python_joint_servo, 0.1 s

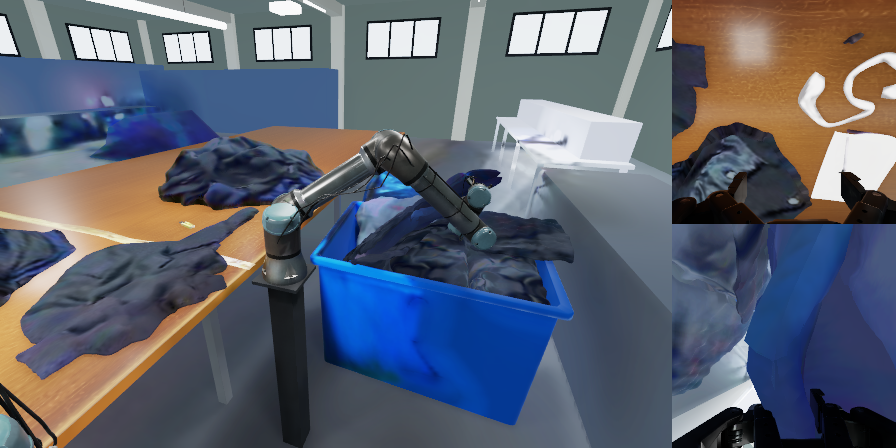R joints -68 -33 74 -197 -27 25, -604 -1029 171, -5 -98 -19, 67 -17 72, 37. L joints 71 -125 113 -104 -83 -17, 379 430 402, 46 -1 -89, 0 100 -1, 88. Camera -480 445 600, 31 -86 -40, -94 -34 0
right.servo_j([-1.185, -0.568, 1.296, -3.438, -0.478, 0.443])
right.gripper.move(0.037)
left.servo_j([1.248, -2.187, 1.968, -1.810, -1.442, -0.291])
left.gripper.move(0.088)

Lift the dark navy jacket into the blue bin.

right.servo_j([-1.229, -0.367, 1.090, -3.263, -0.464, 0.459])
right.gripper.move(0.000)
